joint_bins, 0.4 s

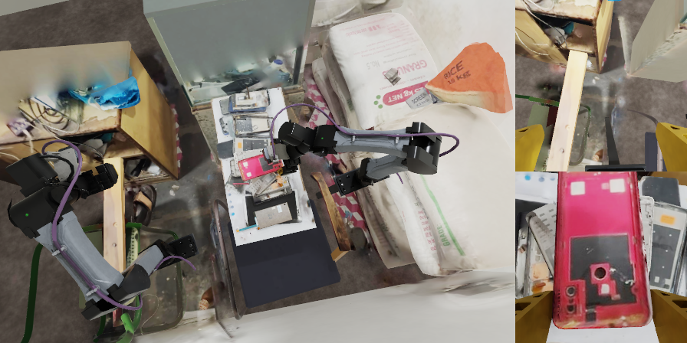R joints 53 83 51 -27 -16 -27, 171 -96 105, 7 56 -83, 100 -10 2, 76. L joints 12 77 96 -83 6 11, 273 438 302, 45 -1 -89, -2 -100 0, 93. Camera -12 50 1029, 18 -7 -98, -36 -93 0

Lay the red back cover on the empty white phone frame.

108 155 149 122 114 98 191 128 128 128 128 128 128 255
